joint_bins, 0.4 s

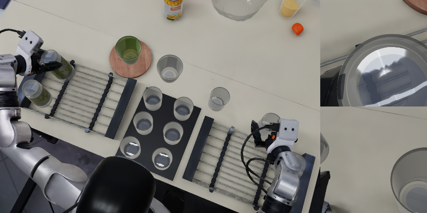R joints -27 -62 -5 7 52 51 29, 366 -266 117, 75 38 -55, 35 -92 -16, 77. L joints -35 81 -3 40 -32 43 -71, 310 384 145, 64 -34 -69, -32 -93 17, 54. Camera 41 -69 1020, 27 11 -95, 38 -93 0

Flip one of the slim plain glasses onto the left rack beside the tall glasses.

121 124 138 126 119 136 118 238 139 134 131 108 128 139 147 42
